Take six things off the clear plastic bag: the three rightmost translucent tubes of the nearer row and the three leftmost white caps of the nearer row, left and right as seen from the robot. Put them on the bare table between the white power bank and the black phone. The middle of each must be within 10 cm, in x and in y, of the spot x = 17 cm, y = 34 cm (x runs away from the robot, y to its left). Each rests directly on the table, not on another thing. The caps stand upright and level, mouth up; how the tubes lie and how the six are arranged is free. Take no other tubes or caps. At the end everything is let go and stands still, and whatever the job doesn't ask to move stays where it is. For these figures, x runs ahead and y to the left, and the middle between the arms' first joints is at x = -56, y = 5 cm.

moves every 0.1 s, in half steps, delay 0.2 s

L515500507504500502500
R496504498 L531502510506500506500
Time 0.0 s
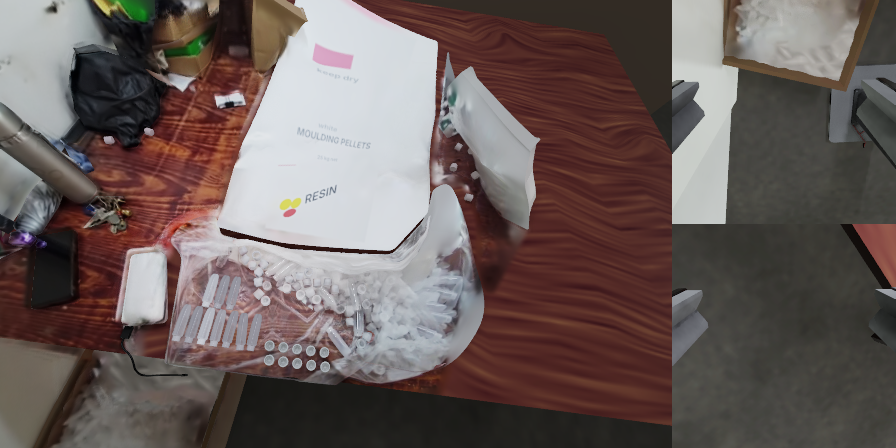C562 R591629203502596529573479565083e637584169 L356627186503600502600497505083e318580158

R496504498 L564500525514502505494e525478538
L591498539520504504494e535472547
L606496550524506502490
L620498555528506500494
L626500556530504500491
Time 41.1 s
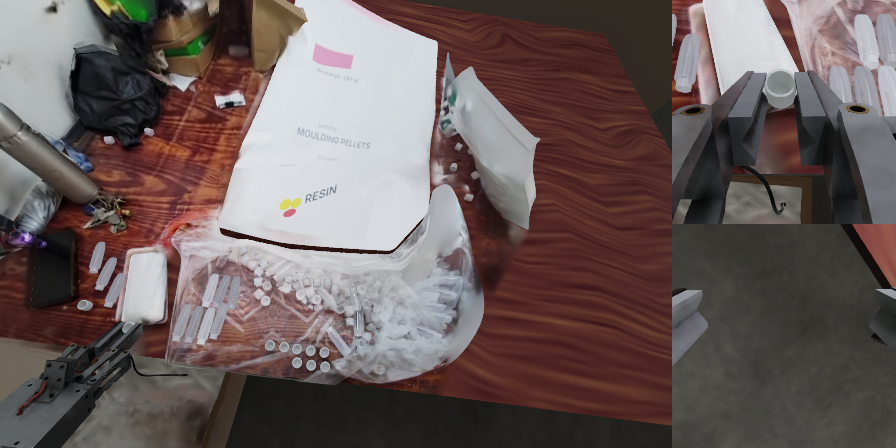C562 R590629203502596529573479565083e637584169 L419645270507568573600499492016e355571182

L431546517500492500500
L457554513
L479556510e503534486
L493546508e509530489
L498540502
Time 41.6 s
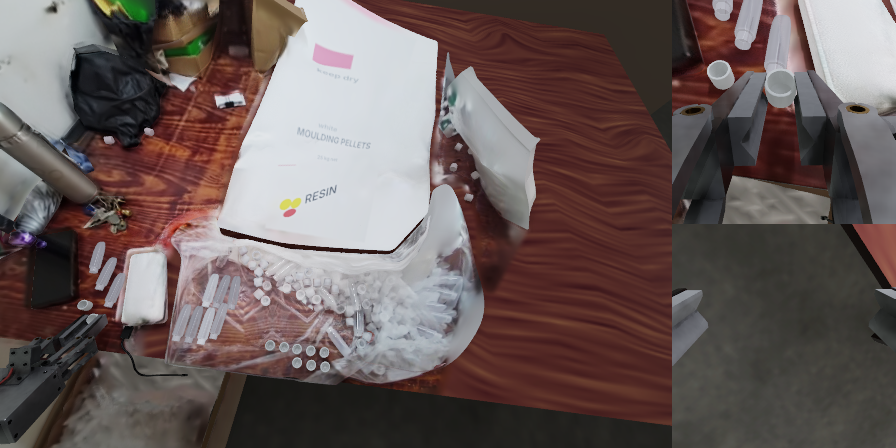C562 R590629203502596529573479565083e637584169 L400654274498568574600499503016e348575179

L500528500
L500520500
L502510500
L502504500
hold
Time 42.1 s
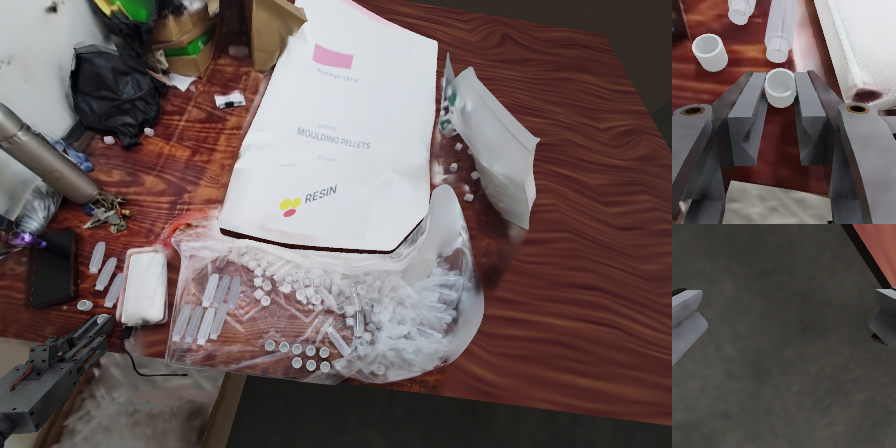C562 R590629203502596529573479565083e637584169 L400661275498568574600500503016e350580177

hold
hold
L498502500500500500516
L498500500500500500516
L496488496500500500511
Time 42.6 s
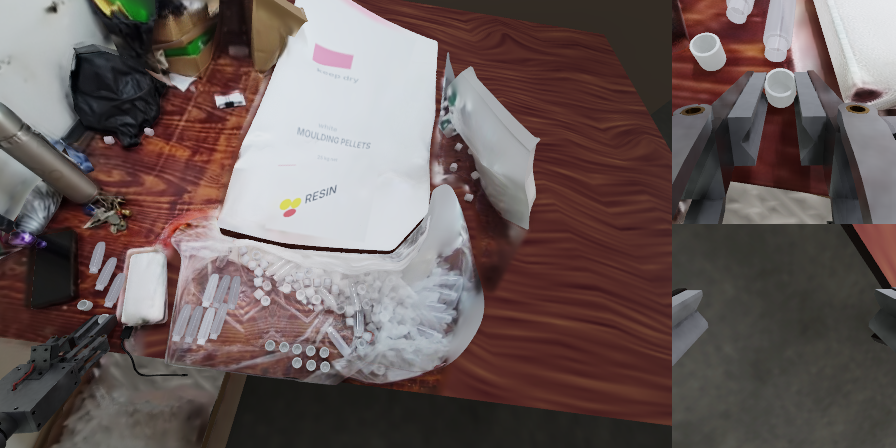C562 R590629203502596529573479565083e637584169 L400661275498568574600499503021e350580177

L494474496
L499452492
L503434488
L546440479500512500500
L588452473500524500500
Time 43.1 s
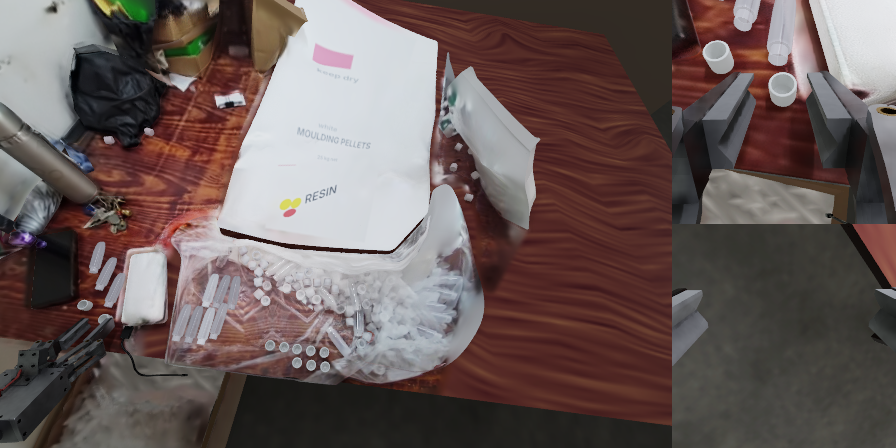C562 R590629203502596529573479565083e637584169 L400656273498568573600500503031e348578178

L611468470500530498500
L619482467500534498500
L623490467500536500500
L623492467502536500500e536508507
L625494467502536498500e538508505
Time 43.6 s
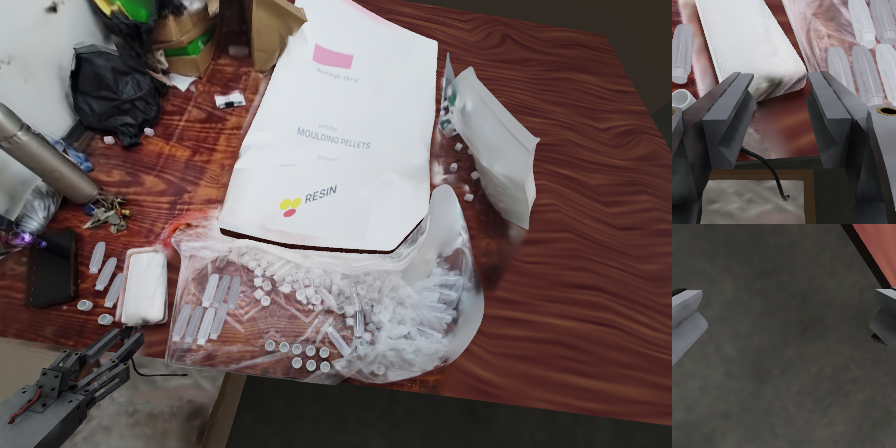C562 R590629203502596529573479565083e637584169 L428646264518568571597500475031e352573180

L625500465500536498500
L625498467498536500496
L623498467500534500500
L625498467500532498500e560498505
L623502465500534498500
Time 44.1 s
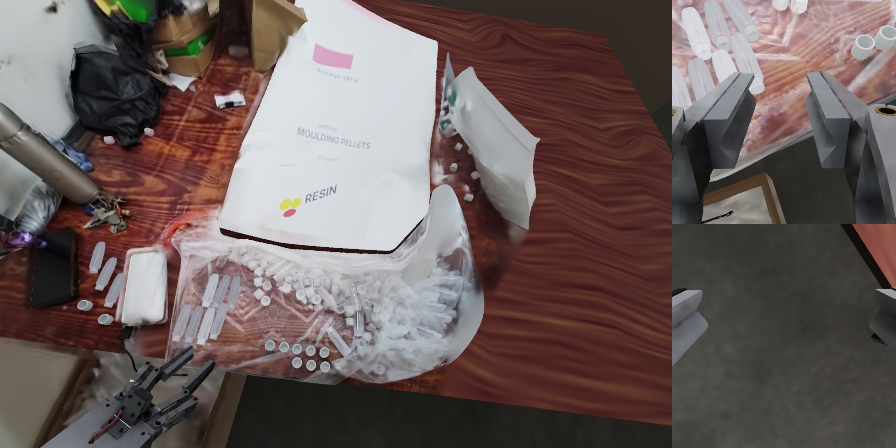C562 R590629203502596529573479565083e637584169 L457646256539568562585500447029e363573182

L609510466498524498500
L590516473500516500500
L563520483500508500500
L541524493
L526522500
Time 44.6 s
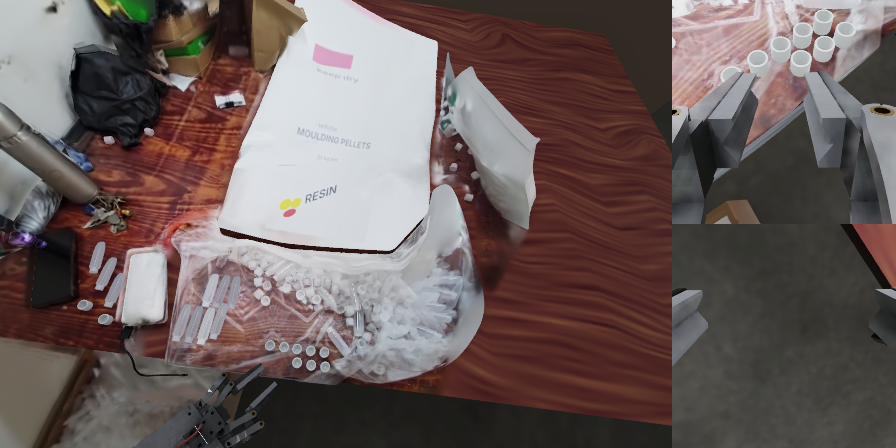C562 R590629203502596529573479565083e637584169 L484649249552568552571500430028e379572183

L518520505
L510510503
L504502498
hold
hold
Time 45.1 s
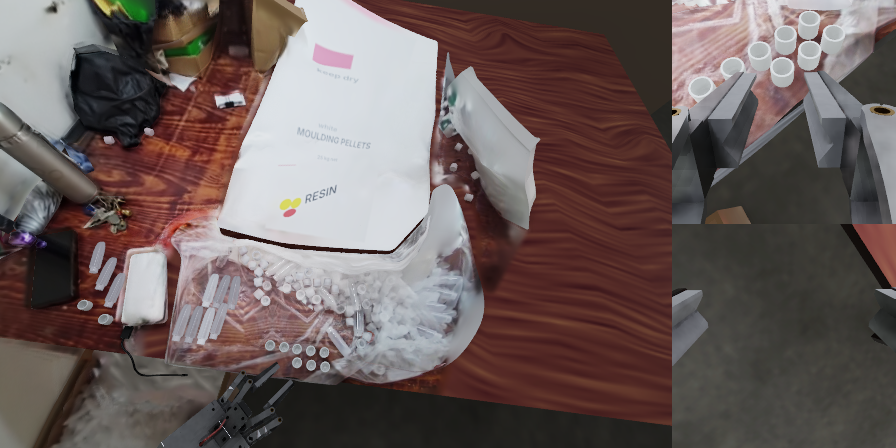C562 R590629203502596529573479565083e637584169 L490653250552568552571500429028e386574181

L504506504
L507512509
L517522513
L523528518
L523524514
L519518510
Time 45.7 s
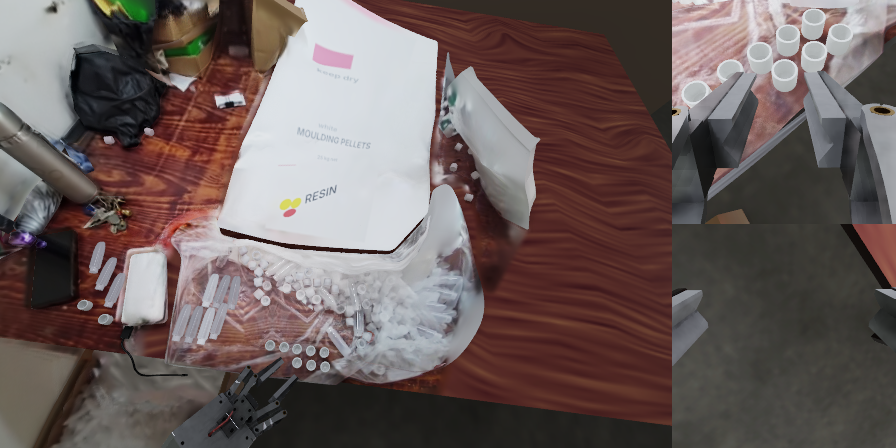C562 R590629203502596529573479565083e637584169 L492656253552568552571500429028e391575179

L514512507
L512510505
L508506503
L504502500
L502500500500500500484
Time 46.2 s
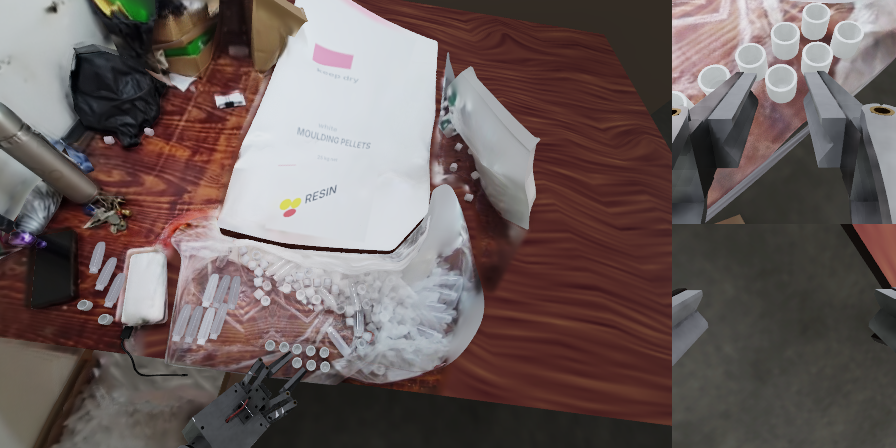C562 R590629203502596529573479565083e637584169 L495661255552568552571500429028e400576175

L500500500500500500484
L500498500500500500491
L500500502500500500495
L500500502500500500495
L500500500500500500495
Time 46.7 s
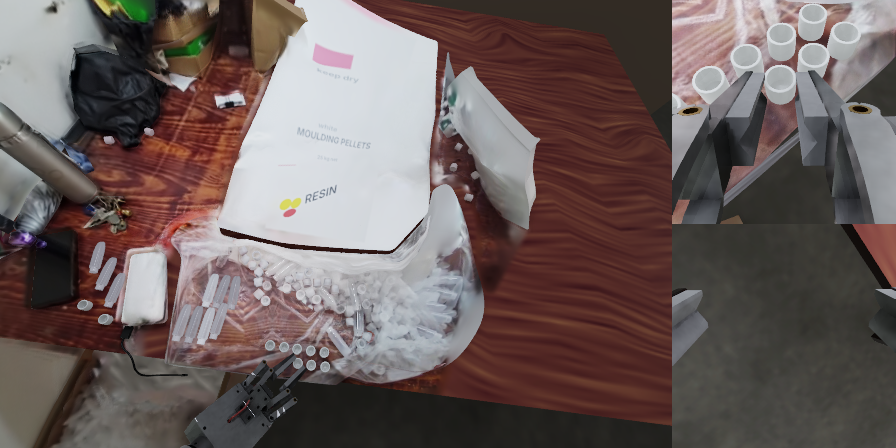C562 R590629203502596529573479565083e637584169 L496661255552568551571499429017e401576175

L496490500500500500505
L494482500
L488466501
L482454499
L482462503
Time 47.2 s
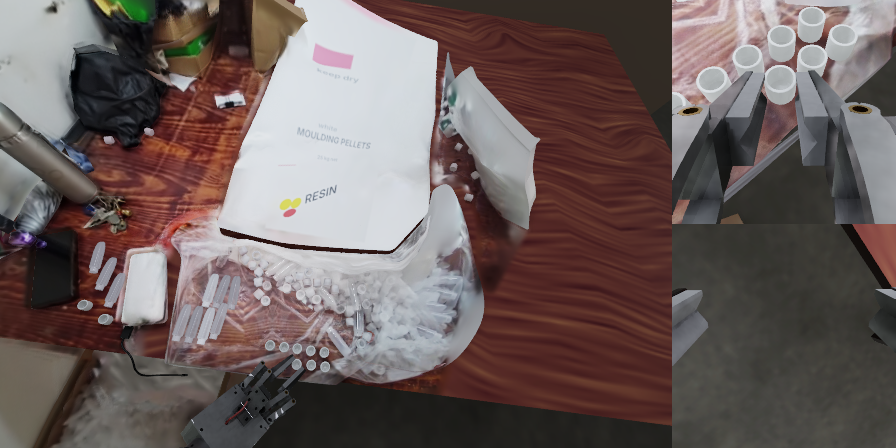C562 R590629203502596529573479565083e637584169 L495659254552568551571499429017e398575176

L488474503
L494488502
L498496504
L500500502
hold
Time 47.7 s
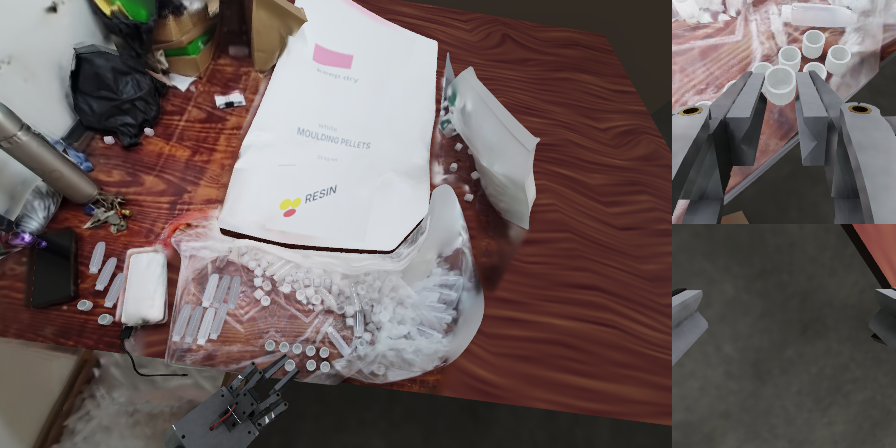C562 R590629203502596529573479565083e637584169 L492652254552568551571499429017e391571180

hold
hold
L486496505500496500500
L473492512500492500500
L440488522502482500500
L414484527502474500500
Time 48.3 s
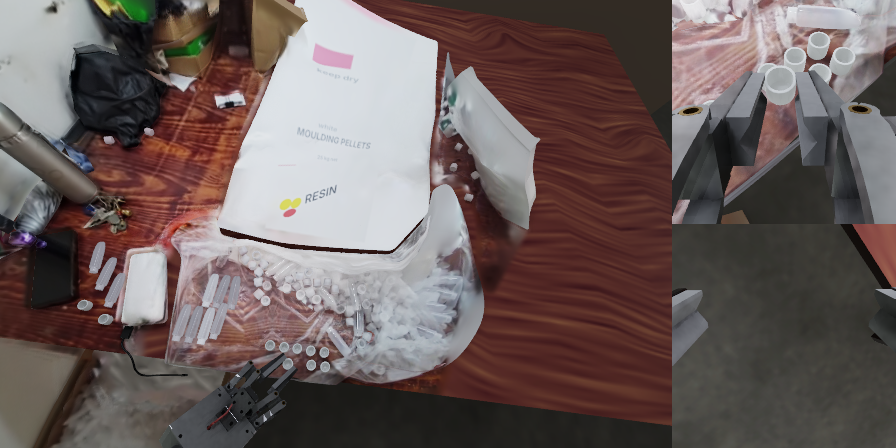C562 R590629203502596529573479565083e637584169 L490650256551568553573499431017e388571181

L387486531502470502500
L373486530500466502500
L368490526500466502500
L366494524500468500500
L366496520500468500500e429522491
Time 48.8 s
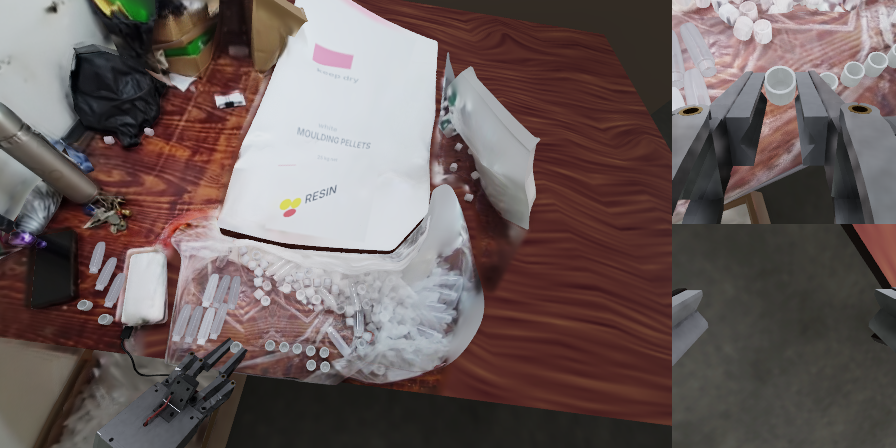C562 R590629203502596529573479565083e637584169 L462646262533568566589500455017e373573183

L366498518500468502500e435522487
L369502514498470502500
L367502512500470500500
L367502514500470500500
L367506514500470502500
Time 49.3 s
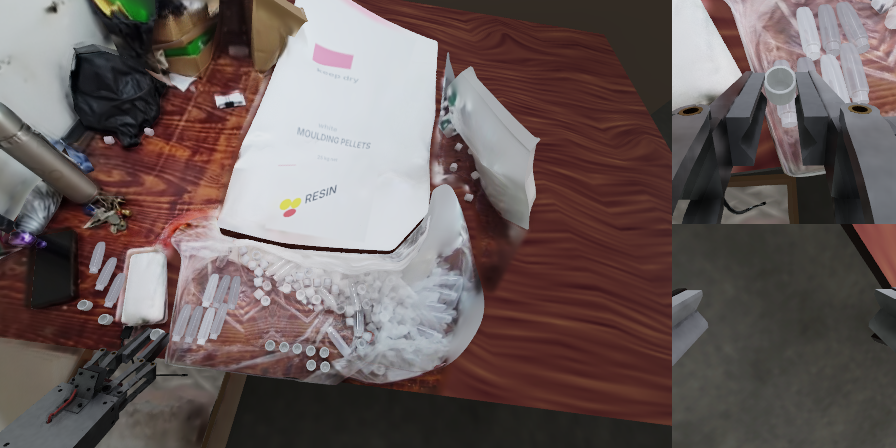C562 R590629203502596529573479565083e637584169 L431644266516568572598499479017e357576181

L371506514500472502500
L379512513498474502500
L401528514500482500500
L421544514500492500500e466524473
L451556510
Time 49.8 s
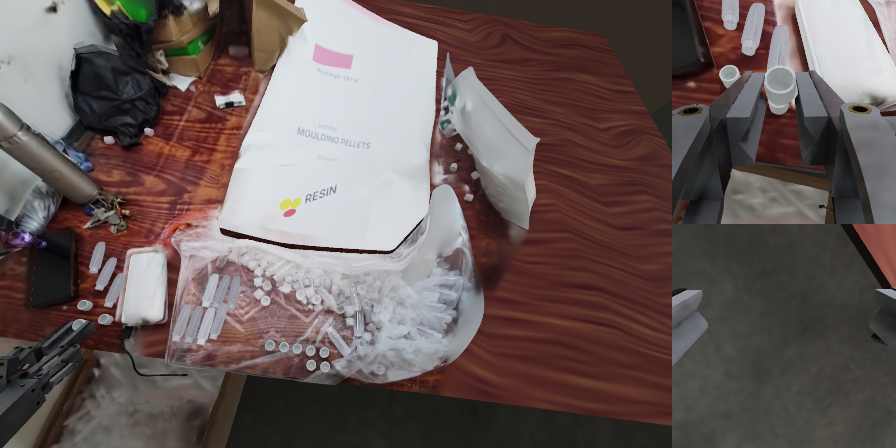C562 R590629203502596529573479565083e637584169 L399646270497568574600499504017e345577177

L475560508
L491550507
L498538504
L500528502
L500522502
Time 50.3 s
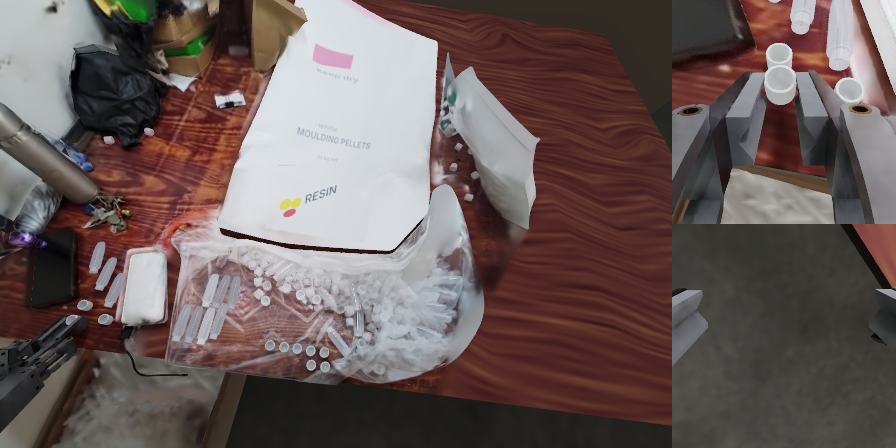C562 R590629203502596529573479565083e637584169 L389659274495568573600499507017e342582173

L502512500
L500504498
hold
hold
L498504500500500500515
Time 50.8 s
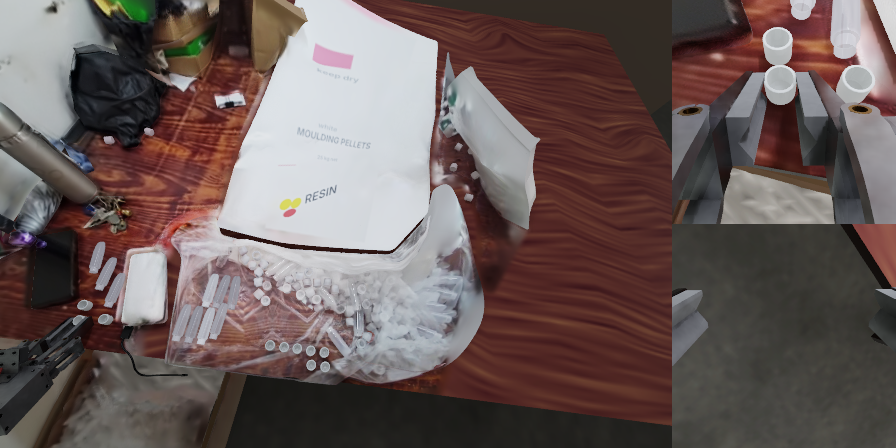C562 R590629203502596529573479565083e637584169 L389661274495568573600500507017e343584172

L498504500500500500515
L498490496500500500511
L499476492
L511452487500500500507
L523432482500498500507
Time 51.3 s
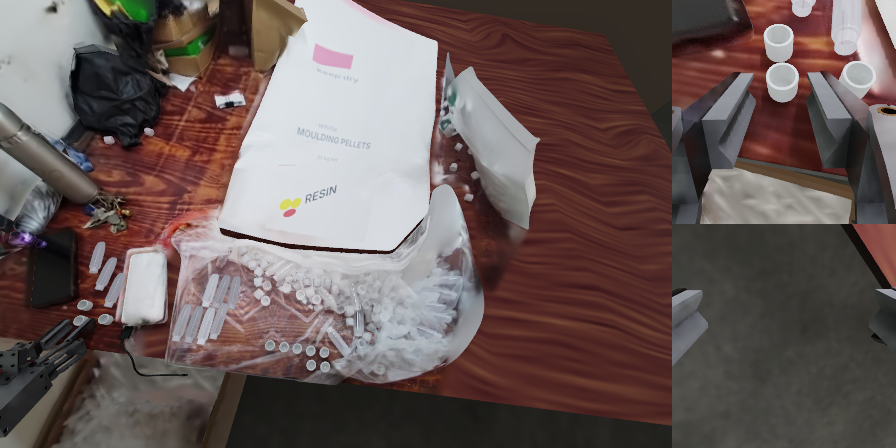C562 R590629203502596529573479565083e637584169 L389661273495568573600500507031e343583173

L554418476500498500523
L577412470500500500520
L586426471500502498530
L582440472500502500520
L562460481500502500519
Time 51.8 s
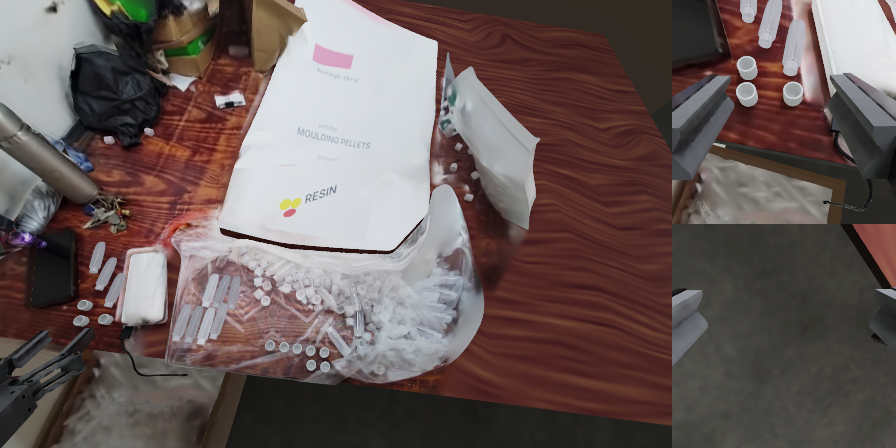C562 R590629203502596529573479565083e637584169 L400643266494568573600500508060e346578177

L543476487502502500509
L523490494500500500505
L508498499
hold
hold
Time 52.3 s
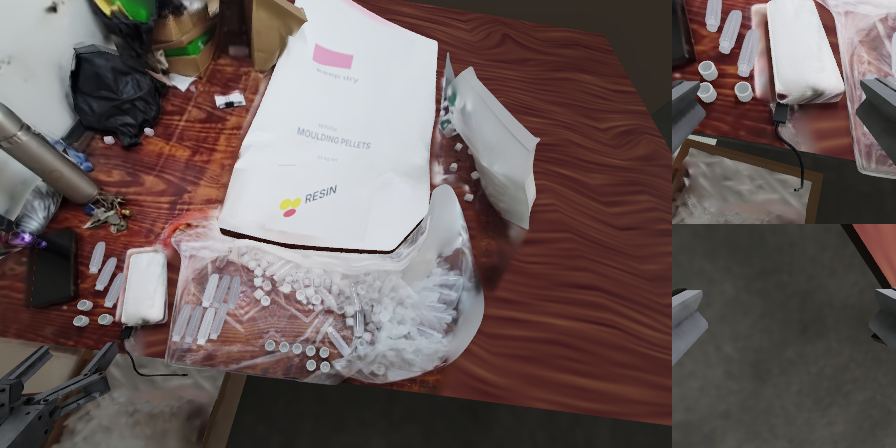C562 R590629203502596529573479565083e637584169 L412635262495568573600500507082e355576180

hold
hold
hold
hold
hold
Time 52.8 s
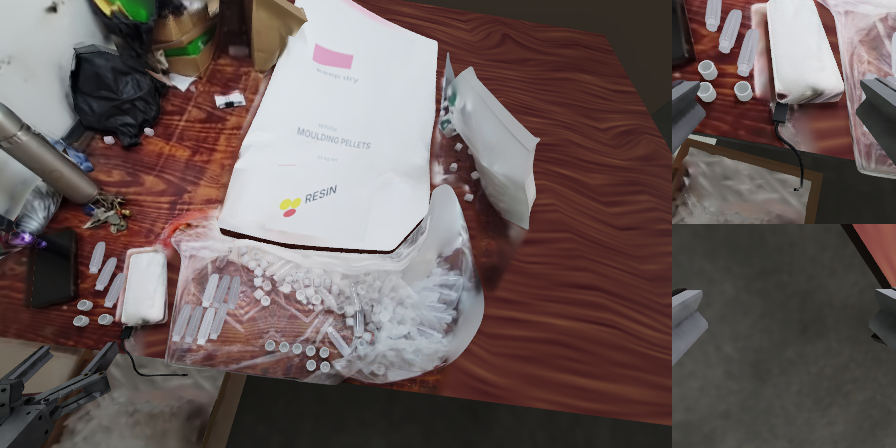C562 R590629203502596529573479565083e637584169 L412636262495568573600500507082e355575180

hold
hold
hold
hold
hold
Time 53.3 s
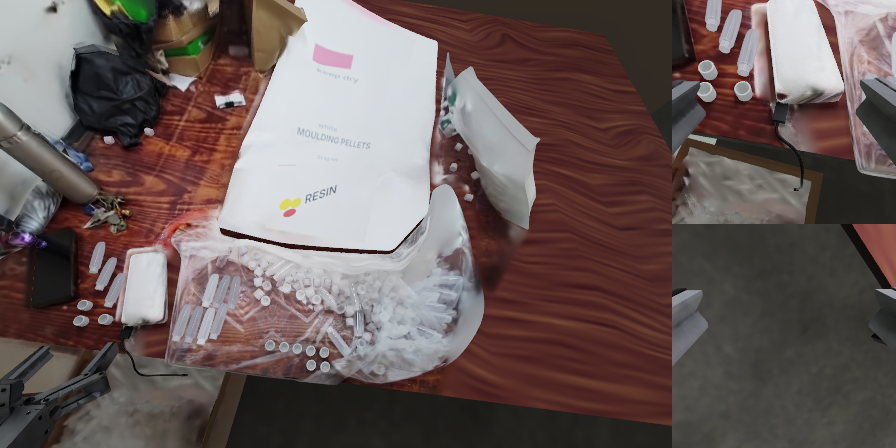C562 R590629203502596529573479565083e637584169 L412635262495568573600500507082e355575180

hold
hold
hold
hold
hold
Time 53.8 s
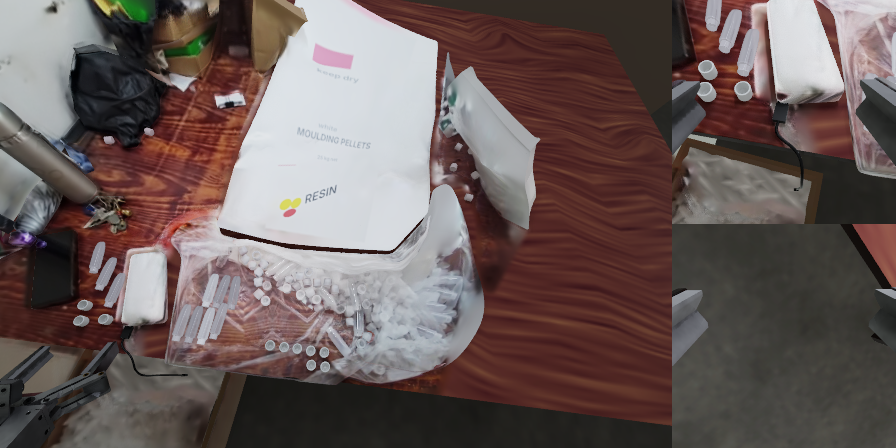C562 R590629203502596529573479565083e637584169 L412636262495568573600500507082e355575180

done
